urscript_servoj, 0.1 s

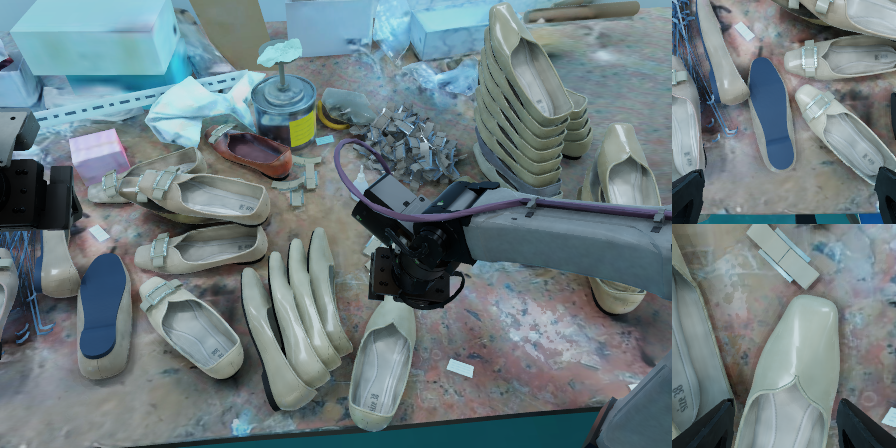R joints 45 94 65 -46 8 53, 258 -85 113, 27 8 -96, -14 -98 -12, 52. L joints 13 73 90 -79 5 12, 269 355 317, 48 2 -88, 0 -100 -2, 90. Camera -115 35 728, 64 -5 -77, -7 -100 0
servoj([0.7772, 1.6392, 1.1336, -0.8112, 0.1362, 0.9210]) # right
rq_move(107) # right
servoj([0.2235, 1.2742, 1.5724, -1.3819, 0.0880, 0.2048]) # left
rq_move(0) # left

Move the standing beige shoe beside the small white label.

servoj([0.8409, 1.5281, 1.0515, -0.8569, 0.1498, 1.0966]) # right
rq_move(123) # right
